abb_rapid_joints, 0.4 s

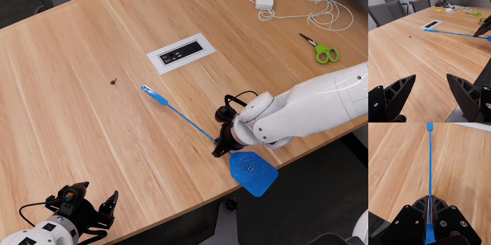R joints 28 -32 -63 -121 117 14 -29, 387 -211 74, 40 14 -91, 33 -95 -1, 4. L joints 40 -10 -10 -129 -67 23 8, 384 132 133, 55 -49 -67, -71 -70 -7, 69. Camera 99 51 809, 46 -24 -86, -46 -89 0
T_ROB_R: MoveAbsJ [27.9,-32.5,-62.7,-120.5,116.8,14.3,-29.2], vmax, fine, tool0;
T_ROB_R: g_MoveTo 4.5;
T_ROB_L: MoveAbsJ [40.0,-10.1,-9.8,-128.5,-66.8,22.9,8.1], vmax, fine, tool0;
T_ROB_L: g_MoveTo 68.6;

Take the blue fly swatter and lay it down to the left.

T_ROB_R: MoveAbsJ [33.6,-32.1,-66.6,-117.0,100.5,21.7,-10.3], vmax, fine, tool0;
T_ROB_R: g_MoveTo 0.0;
T_ROB_L: MoveAbsJ [31.3,-20.2,-11.7,-120.8,-58.8,35.6,-10.6], vmax, fine, tool0;
T_ROB_L: g_MoveTo 57.1;
